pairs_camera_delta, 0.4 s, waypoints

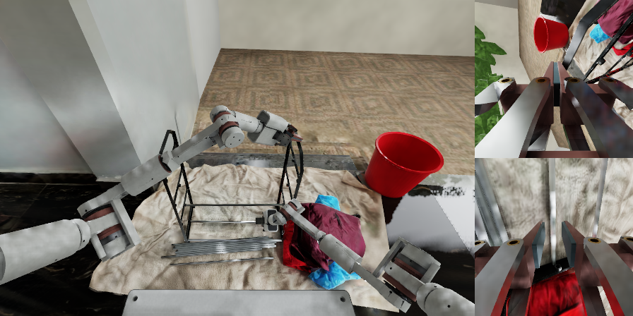R 125 303 1069, -6 31 95, 1 -95 31, 21. L 194 -64 726, 74 10 67, -48 77 42, 0. Base. Camera 1029, 0 -71 -71

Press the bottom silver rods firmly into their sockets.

R: position x=-2 y=+2 z=+5 rotation rx=+0.0 ry=-0.1 rz=-0.2 grip=+1 | L: position x=-1 y=+4 z=+3 rotation rx=-0.8 ry=-1.0 rz=+1.4 | base forward=+0 left=+0 turn_left=+0.0
